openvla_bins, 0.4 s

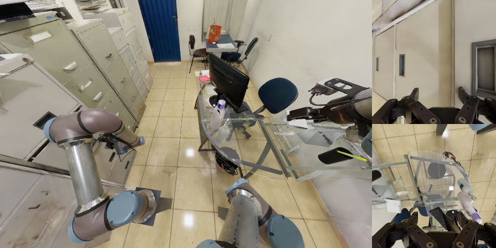R 449 -20 408, 13 14 98, -99 -9 14, 87. L -760 181 977, -79 33 51, -61 -50 -62, 87. Camera 771, -5 -59 -80

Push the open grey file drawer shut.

128 128 128 128 128 128 255 125 128 128 128 128 128 255
